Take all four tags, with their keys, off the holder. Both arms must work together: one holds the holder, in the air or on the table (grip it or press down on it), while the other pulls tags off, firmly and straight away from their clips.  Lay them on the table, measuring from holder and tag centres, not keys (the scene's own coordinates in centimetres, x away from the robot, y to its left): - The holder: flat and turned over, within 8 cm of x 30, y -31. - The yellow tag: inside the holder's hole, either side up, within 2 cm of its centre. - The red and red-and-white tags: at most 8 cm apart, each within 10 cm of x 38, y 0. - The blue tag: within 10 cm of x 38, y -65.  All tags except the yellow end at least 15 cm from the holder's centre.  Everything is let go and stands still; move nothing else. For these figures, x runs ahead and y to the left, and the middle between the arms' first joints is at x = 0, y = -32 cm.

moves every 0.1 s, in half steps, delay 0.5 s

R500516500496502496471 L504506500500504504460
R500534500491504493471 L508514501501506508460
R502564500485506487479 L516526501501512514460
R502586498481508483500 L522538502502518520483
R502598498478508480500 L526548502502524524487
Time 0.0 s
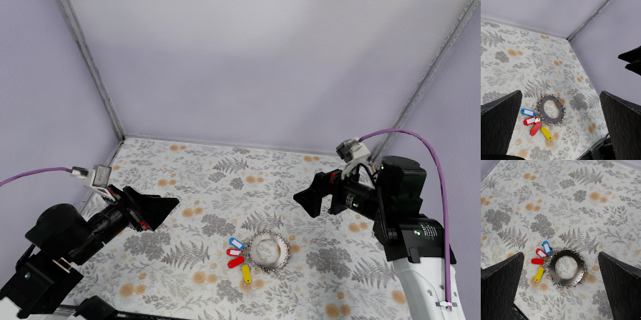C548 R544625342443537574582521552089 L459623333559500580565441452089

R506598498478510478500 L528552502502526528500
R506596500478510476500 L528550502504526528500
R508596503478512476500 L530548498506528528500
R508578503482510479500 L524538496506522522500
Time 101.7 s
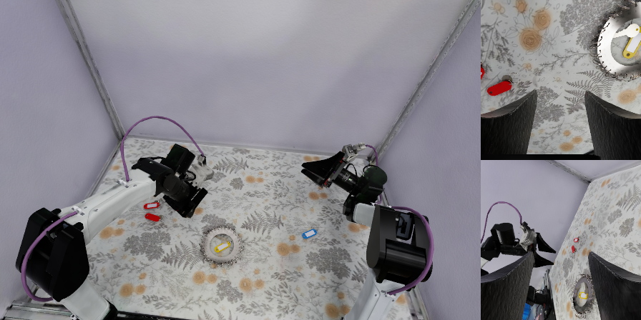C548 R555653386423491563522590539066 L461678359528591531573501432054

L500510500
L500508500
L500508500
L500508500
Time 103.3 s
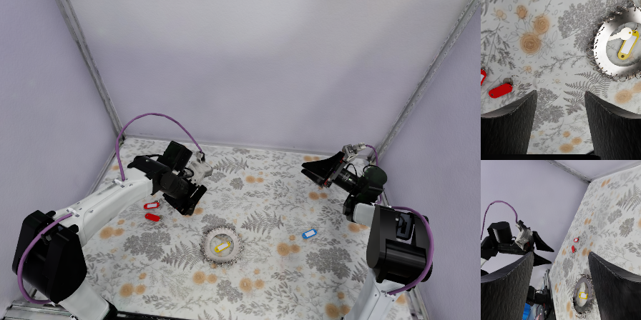C548 R555653386423491563522590539066 L462676360531590531573499431054

hold
hold
hold
hold
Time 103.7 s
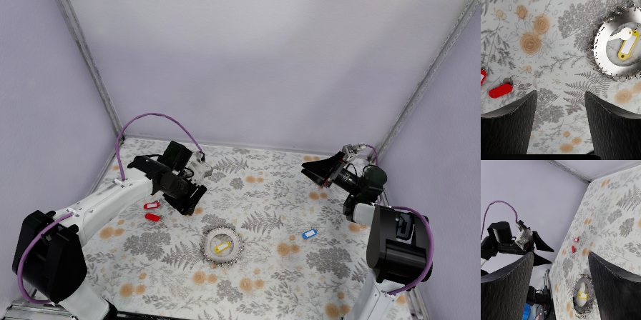C548 R555653386423491563522589539066 L462676360531590531573499431054

done
